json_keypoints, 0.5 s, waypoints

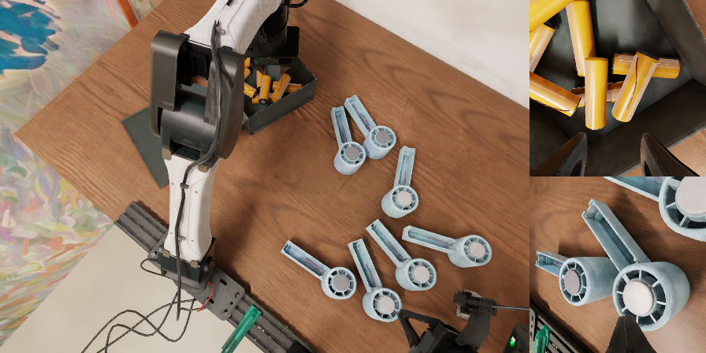R 169 -87 103, 22 65 -73, 25 -76 -60, 0. L 419 381 117, 9 1 -100, 56 -83 4, 33. Camera 57 118 704, 26 21 -94, 61 -79 -1
{"right": {"points": [142.8, -164.3, 190.9, 166.5, -79.1, 109.2, 171.6, -94.3, 97.2]}, "left": {"points": [409.0, 379.3, 236.6, 434.1, 358.7, 118.0, 404.3, 403.0, 116.1]}}

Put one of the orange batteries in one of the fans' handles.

{"right": {"points": [142.8, -164.5, 190.9, 166.7, -79.3, 109.2, 171.7, -94.6, 97.2]}, "left": {"points": [409.9, 395.0, 159.7, 432.4, 378.0, 40.0, 404.9, 424.0, 40.3]}}
